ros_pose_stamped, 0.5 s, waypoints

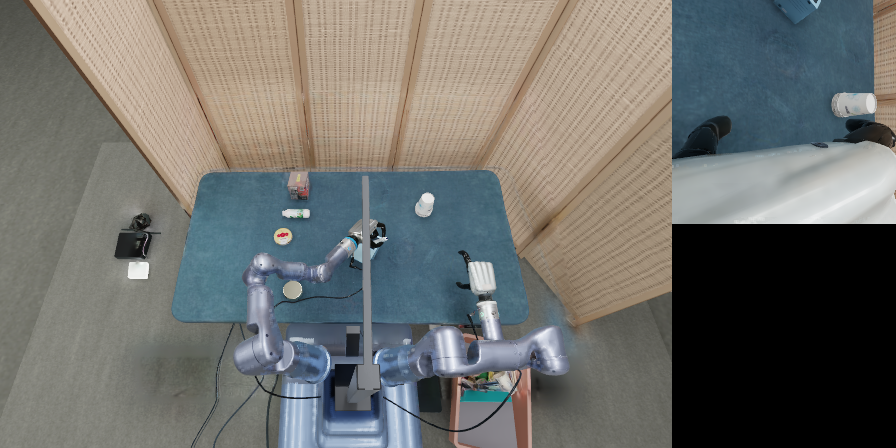R 322 -372 223, 51 41 -75, 82 2 57, 98, tips -2 76 138, -9 158 140, -21 78 98, -34 85 78, -49 82 69. L 450 -117 175, -14 -75 -64, 94 -31 16, 12, tips -13 94 114, 1 113 138, 12 80 93, 28 85 80, 45 83 72. Camera -127 32 1411, 46 2 -89, 2 -100 -1
right_pose: {position: {x: 0.3218, y: -0.3717, z: 0.2229}, orientation: {x: 0.611, y: 0.710, z: 0.344, w: 0.066}}
right_gripper: {position: 0.0979}
right_thumb: {thumb_x: -0.0021, thumb_y: 0.0755, thumb_z: 0.1381}
right_index: {index_x: -0.0085, index_y: 0.1575, index_z: 0.1402}
right_middle: {middle_x: -0.0209, middle_y: 0.0776, middle_z: 0.0984}
right_ring: {ring_x: -0.0338, ring_y: 0.0851, ring_z: 0.0781}
right_little: {little_x: -0.0495, little_y: 0.0821, little_z: 0.0685}
left_pose: {position: {x: 0.4497, y: -0.1172, z: 0.1755}, orientation: {x: 0.753, y: 0.504, z: -0.295, w: 0.303}}
left_gripper: {position: 0.0124}
left_thumb: {thumb_x: -0.0128, thumb_y: 0.0945, thumb_z: 0.1138}
left_index: {index_x: 0.0010, index_y: 0.1126, index_z: 0.1380}
left_middle: {middle_x: 0.0121, middle_y: 0.0804, middle_z: 0.0930}
left_ring: {ring_x: 0.0278, ring_y: 0.0854, ring_z: 0.0798}
left_little: {little_x: 0.0446, little_y: 0.0831, little_z: 0.0716}

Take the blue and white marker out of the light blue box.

right_gripper: {position: 0.0972}
left_pose: {position: {x: 0.4640, y: -0.0082, z: 0.1275}, orientation: {x: 0.844, y: 0.514, z: -0.094, w: 0.122}}
left_gripper: {position: 0.0000}
